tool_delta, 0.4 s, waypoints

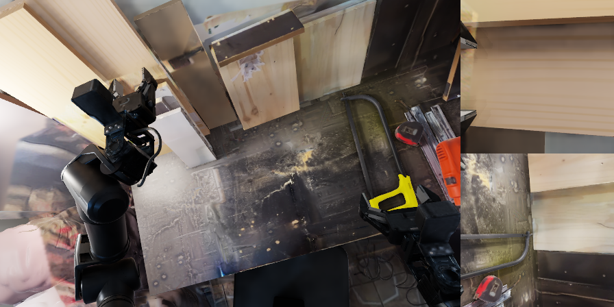R 217 644 40, -11 58 81, 99 0 14, 107. L -335 477 282, -25 27 93, 96 -1 27, 67. Camera 852, -21 96 20, 98 22 0

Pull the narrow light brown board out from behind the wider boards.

L456500520500499500501
